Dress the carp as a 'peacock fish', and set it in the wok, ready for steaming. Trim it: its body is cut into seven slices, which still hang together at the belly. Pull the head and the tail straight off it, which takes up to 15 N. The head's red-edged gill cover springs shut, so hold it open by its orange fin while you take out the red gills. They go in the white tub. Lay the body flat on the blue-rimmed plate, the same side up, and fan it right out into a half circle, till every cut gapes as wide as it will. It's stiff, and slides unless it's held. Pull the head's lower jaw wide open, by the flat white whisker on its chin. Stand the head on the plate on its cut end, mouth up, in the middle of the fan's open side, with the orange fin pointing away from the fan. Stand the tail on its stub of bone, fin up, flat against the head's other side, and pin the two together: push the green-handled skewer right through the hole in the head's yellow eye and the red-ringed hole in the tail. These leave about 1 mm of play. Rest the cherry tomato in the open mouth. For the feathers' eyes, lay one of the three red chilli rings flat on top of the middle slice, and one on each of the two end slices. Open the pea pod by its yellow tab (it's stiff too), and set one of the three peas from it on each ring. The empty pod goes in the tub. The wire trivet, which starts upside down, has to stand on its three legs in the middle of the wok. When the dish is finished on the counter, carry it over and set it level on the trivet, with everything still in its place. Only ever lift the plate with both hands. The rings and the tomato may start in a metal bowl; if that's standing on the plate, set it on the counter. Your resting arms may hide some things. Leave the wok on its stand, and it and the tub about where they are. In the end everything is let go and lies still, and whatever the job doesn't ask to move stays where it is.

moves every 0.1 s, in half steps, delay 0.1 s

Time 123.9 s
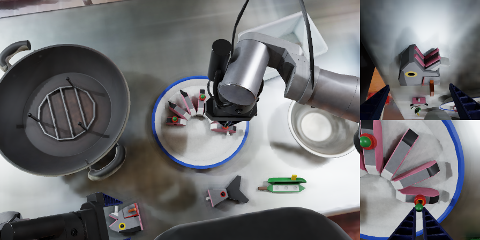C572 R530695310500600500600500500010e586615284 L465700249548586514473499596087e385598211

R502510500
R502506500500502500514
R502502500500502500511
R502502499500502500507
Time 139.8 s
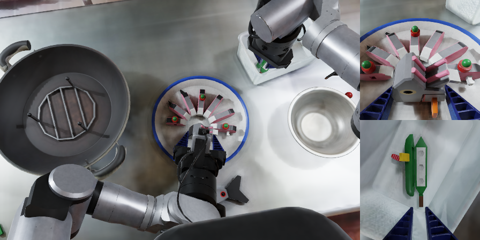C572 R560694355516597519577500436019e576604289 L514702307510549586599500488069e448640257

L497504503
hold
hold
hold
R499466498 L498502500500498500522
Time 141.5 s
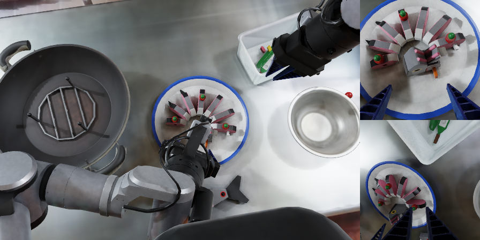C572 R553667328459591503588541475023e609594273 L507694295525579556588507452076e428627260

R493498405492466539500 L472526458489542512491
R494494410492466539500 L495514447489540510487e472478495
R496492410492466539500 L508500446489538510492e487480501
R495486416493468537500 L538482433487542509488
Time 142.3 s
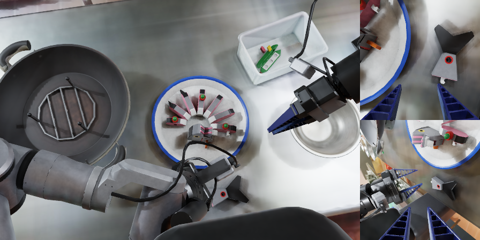C572 R549662295425558467560580505025e618602263 L515694271536590523545505411053e429616265

R498494468496486515500e499526498 L545524468491530510500e559516513
R500496485498494508500 L526528486492520508500
L518524492494516507500
L506514501497506503500
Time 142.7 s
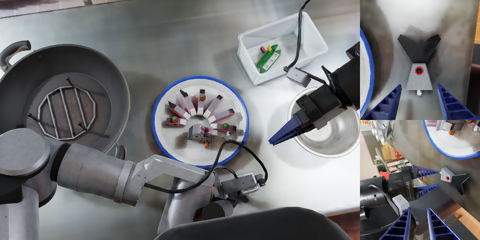C572 R548661289423550460551586508025e617606263 L524698264533594509526501403052e440617268

L502506500
hold
hold
hold
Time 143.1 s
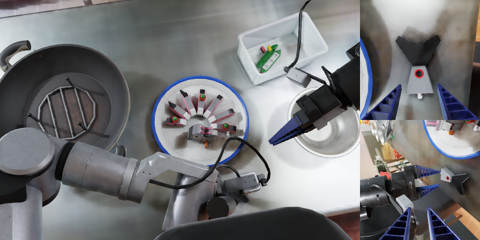C572 R548661289423550460551586508025e617606263 L525699264533594509525500403052e441618268

hold
L504516501
L508526502
L510528501
L506516500
L506514500
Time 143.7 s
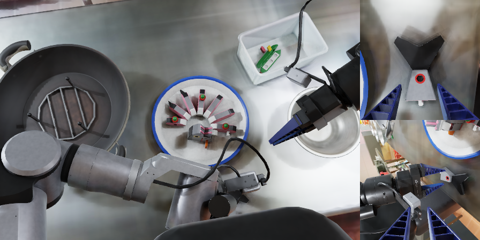C572 R548661289423550460551585508025e617606263 L525703265533594509525500403052e442620268

L508514500501500502500
L506514500
L504512499
L504512501
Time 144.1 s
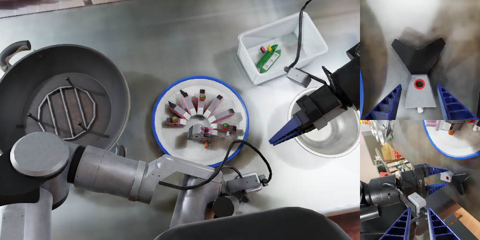C572 R548661289423550460551585508025e617606263 L527706265532594509525501403052e444621268

L506512500
L506512501
L504506499500500500460
L502502499500498500460
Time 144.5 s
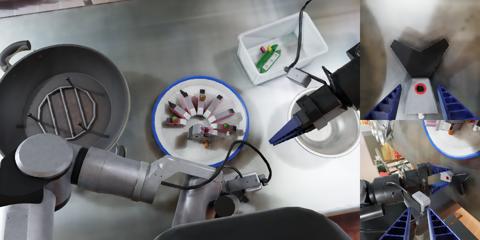C572 R548661289423550460551585508025e617606263 L527708266532594509526501403046e445622267

L502500499500500498461
L500500498500500500466
L500500498500500500466
L500500498500500500466
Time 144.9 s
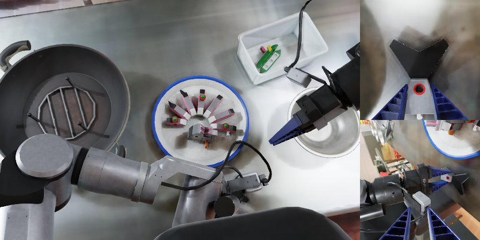C572 R548661289423550460551585508025e617606263 L528708266532594510526501403034e444622267

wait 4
R484512492 L501466496501502496490
R467522483 L501434494501502494490
R468522479 L504416517506508477490
R474516481 L504420532509514463490
R486508490 L497426545511516455490
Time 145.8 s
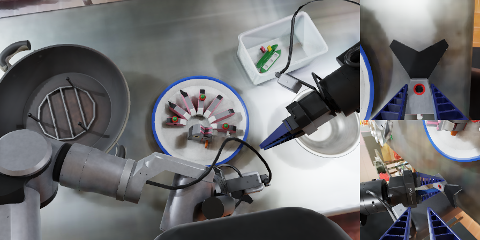C572 R543664287423550461551585508025e618607262 L528696266542590510521501402034e437618267

R495504495 L501426546512518452490e392492454
L497434545510514459490e412492455
L499438535509512465490
L501452527507508473490
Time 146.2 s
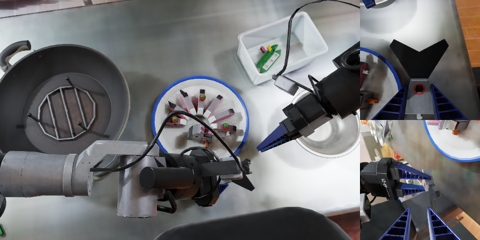C572 R542665286423550461551585508025e618607262 L528681275571570508508504400034e417615259

L496468524505504481490
L499484512502502490490
L498496508
L499496504
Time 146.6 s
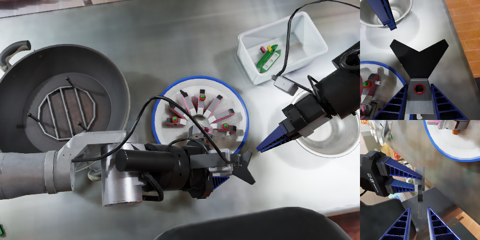C572 R542665286423550461551585508025e618608262 L527677277577564508506505400034e413612257

L499496504
L501496502
L501496502
hold
R490508491
R481514485498502500500
R478514482
R485508488
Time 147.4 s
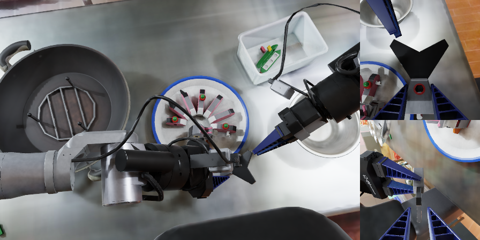C572 R540667284423550461552585507025e618608262 L527677277577564508506506400034e413612257

R485506492
R487508495
R487508493
R487506493
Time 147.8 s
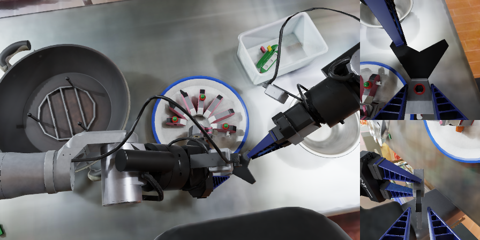C572 R537669283423550461552585507025e618609262 L527677277577564508506506400034e413612257

R487506495
R489506495
R493504496500502498475
R496500499500502498475
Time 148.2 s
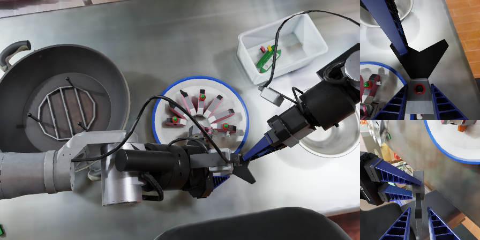C572 R535670282423550461552585507019e617610262 L527676277577564508506506400034e413612257

R502498500500500500487
R501500502500500500493
R501500502500500500493
R502500500500500500493
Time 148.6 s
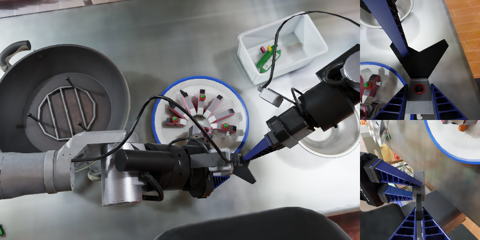C572 R535670281423550461552585506008e618610261 L528676277577563508506506400034e413612257

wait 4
L500502500500500500522
L500502500500500500522
L500502500500500500519
hold
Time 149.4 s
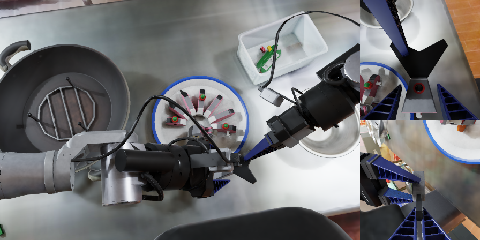C572 R535670282423550461552585506008e618610261 L528676278577563508506506400053e413612257

hold
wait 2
L476480498500498498500
L452458496499496498500
R492496508493512488493 L442458491497486489500
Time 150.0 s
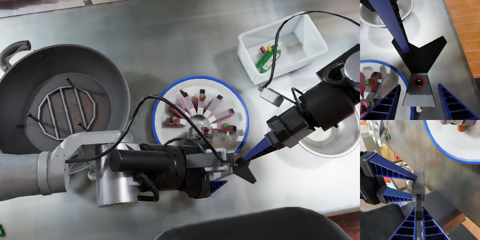C572 R535670282423550461552585506008e618609261 L524674277577563509507505400055e409611254

R485494517486522476493 L445470490497478479500
R479490524483528469493 L436506475489468477494
R477490525480532466493 L429526471488460476494
R477486525477536467493 L419550461485454480492
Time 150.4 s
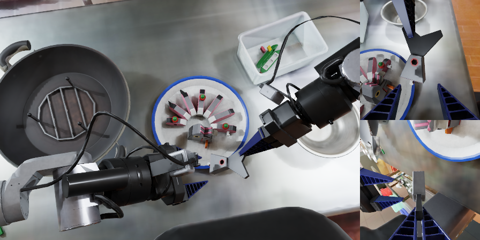C572 R532669285426559468566574486008e618605262 L511671276582553523526500404051e396611237

R479484526477538469493 L414564457481448485495
R480484528478538472493 L407568451478446490493
R478484529480538474493 L401566450479446493495
R478484531480542474493 L395562450478446498494
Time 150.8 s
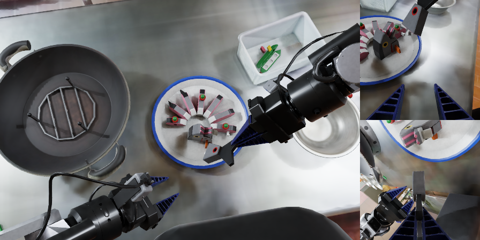C572 R528666290433570476572553454008e617599265 L493684268574549545558486420043e390621204

R479484532479542476493 L391556449475444500500
R478486536479544478493 L385544450476446504494
R478488538481544479493 L377536450476448506500
R474488539483544479493 L370524452477450509494
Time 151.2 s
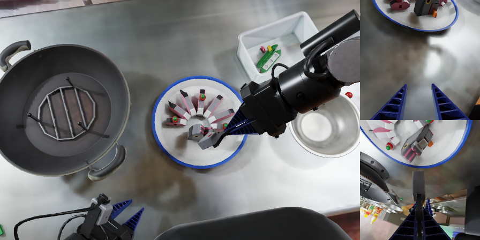C572 R524663297440578484559530425008e614594268 L470695258553559561584476451036e395617174

R473490541482546481493 L367518454477450509500e545438412
R471496540484546481493e476498523 L367508456477454511500e538436433
R473504543486546482493e473502526 L364500459479456511500
R474508539488546482493 L363494463481458512500
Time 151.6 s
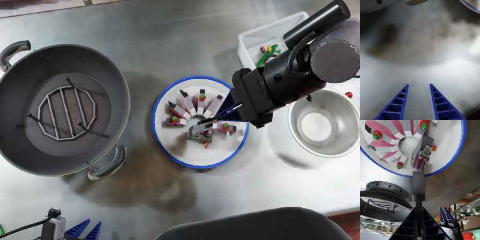C572 R520663305449585493532511406008e610592272 L443698248526572564596477487031e402604158

R477516540488548482493 L362492465481460512500
R481524526491542485493 L363488469481464512500
R487528517493538486493 L361486471481466512500
R492524506497526489493 L361486477480466513500
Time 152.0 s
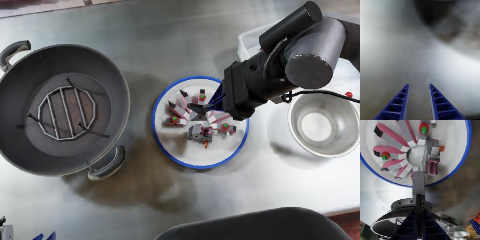C572 R516667312459591501499501400008e604591277 L415696241504582557597483517031e404592156

R491516504498516493493 L363490479480466513500
R495508503499508498493 L387498492485470511500
R496502501 L405508498485474511500
L436518508490480508500
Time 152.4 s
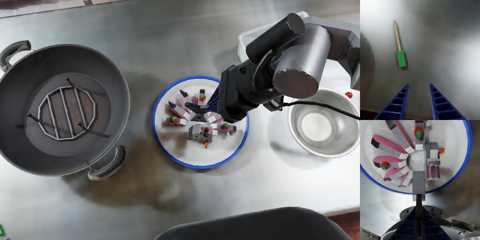C572 R516670312463593503489499401008e602591279 L390696237485589544591495541031e400586161

L457524516492484506500e481546518
L482518508495490503500e492534506
L498504508
hold
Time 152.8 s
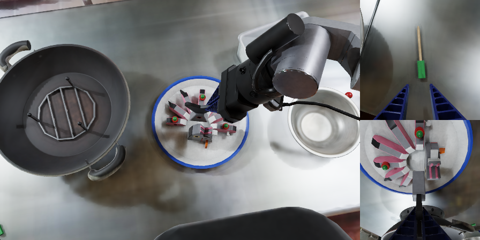C572 R516670313463593503489499401008e602591279 L383699239478590538587501550031e397591164

hold
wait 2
R500522498
R501540494500500498493
R504536493
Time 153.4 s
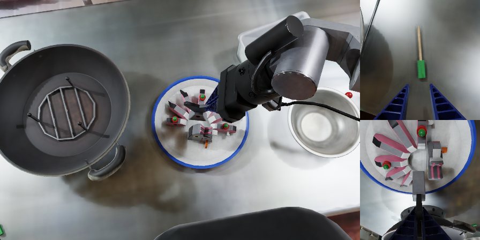C572 R515672313463593504489500401008e602591279 L383699239478590538587501550031e397591164

R501528496
R500528500
R502532499
R502526500
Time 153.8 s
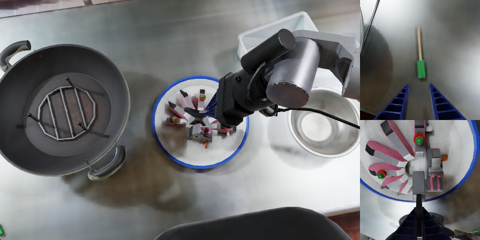C572 R515678312464593504489500401008e601594279 L383699239478590538587501550031e397592164

R502516500
R502514499
R500514498
R501516496
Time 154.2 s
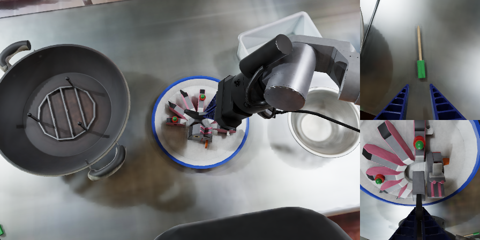C572 R515681312464593504489500401008e601596280 L383699239478590538587501550031e397592164

R500516498
R500516498
R502510499
R502504500
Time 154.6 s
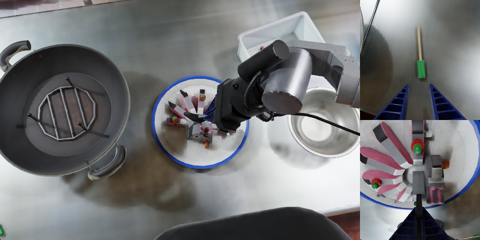C572 R515684311464593504489500401008e600597280 L383699239478590538587501550031e397592164

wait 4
R500502500
R500504500
R500506500
R502508500
R500508498
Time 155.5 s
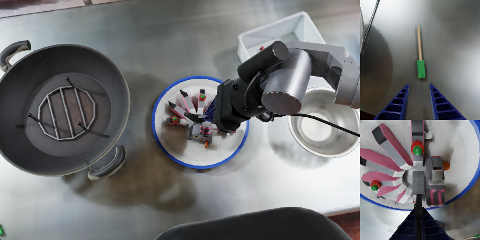C572 R515685311464593504489500401008e600598280 L383699239478590538587501550031e397592164

R500508498
R500500500
R500500500
R500498500
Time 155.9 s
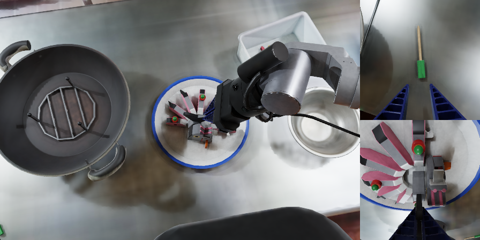C572 R515685312463593504488500401008e600598280 L383699239478590538587501550031e397592164

hold
hold
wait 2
L498514508500496500500
L496524515500492500500
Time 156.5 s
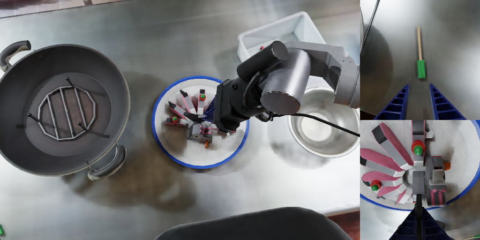C572 R515685312464593504489500401008e600598280 L383699239477590538586500550031e397592164

L497520514500494500500
L498516510
L494518507
L494518507
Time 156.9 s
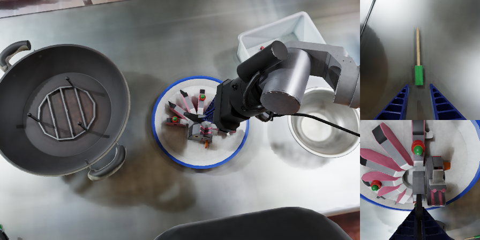C572 R515685312464593504489500401008e600598280 L383703242476590537585500553031e395597166

L495510505500498500500
L497508503
L495510503
L495512505
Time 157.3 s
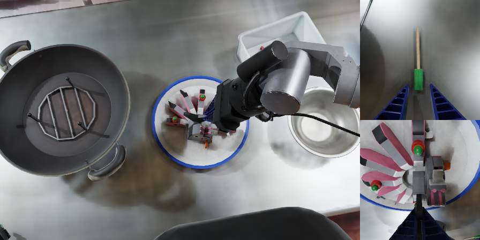C572 R515685312464593504489500401008e600598280 L382706243476590537584500554031e395599167

L495510505
L495510505
L496506501500500500469
L498502500500500500469
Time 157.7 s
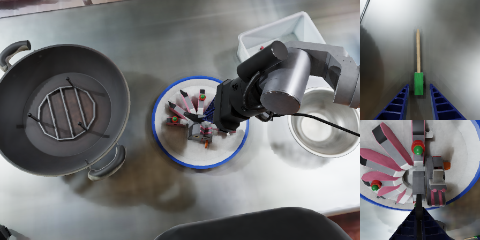C572 R515685312464593504489500401008e600598280 L381708243476590537584500554024e394601168

L500500500500500500482
L498500500500500500489
L498500500500500500489
L498500500500500500489
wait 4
L498474500
L498446500498500500490
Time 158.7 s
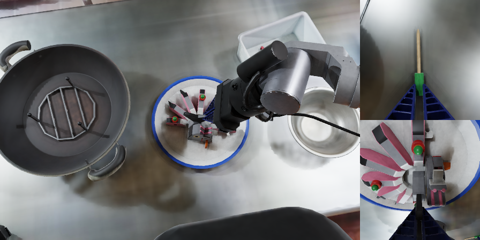C572 R515685312464593504489500401008e600598280 L381707243476590537584500554012e394600169

L521440507492498500490
L544450507486496498490
L577470515485500494490
L593486516484502492490
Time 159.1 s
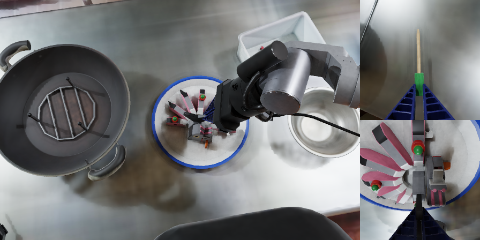C572 R515685312464593504489500401008e600598280 L386697244477593529582503557012e392593173

L619498518483506487490
L634502518481508485490e470522602
L639502515482510481490e483572574
L648500519483510477490
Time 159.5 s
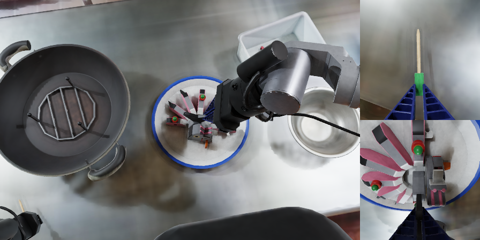C572 R515685312464593504489500401008e600598280 L412697246487598515584502555012e387598191

L653496523486514476490
L646492525490518475490
L641488522492518473490
L639484521494518474490
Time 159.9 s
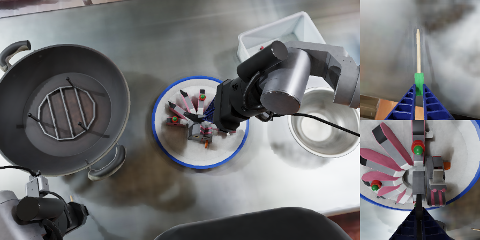C572 R515685312464593504489500401008e600598280 L439697249504600507588493547012e388618203

L637480523497520472490
L635478522499520473490
L633478530506522475490
L634480534511522474490
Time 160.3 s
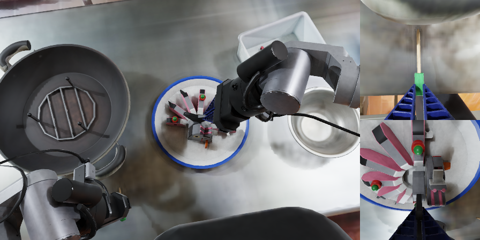C572 R515685312464593504489500401008e600598280 L471692254527596503591474533012e399635218

L629488543519522476490
L627494551526522478490
L615504558536520482490
L601512565541518486490
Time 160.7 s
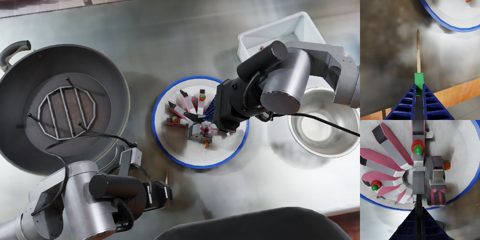C572 R515685312464593504489500401008e600598280 L493691264541590514589457515012e409644226

L569518555540514490490
L543520550539508493490
L523520533527504499490
L516512519519504499490
